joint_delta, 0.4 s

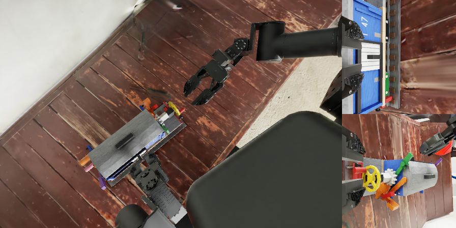R joints 0 -66 37 -91 -30 -21 47, 308 -213 164, 13 85 -51, 99 -15 0, 31. L joints -43 51 -95 -133 -86 -5 -79, 282 79 170, 49 -8 -87, 16 99 -1, 27. Camera 180 48 953, 18 -20 -96, -75 -66 0

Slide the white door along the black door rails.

R499502500500499501501501 L489507508475516495481501
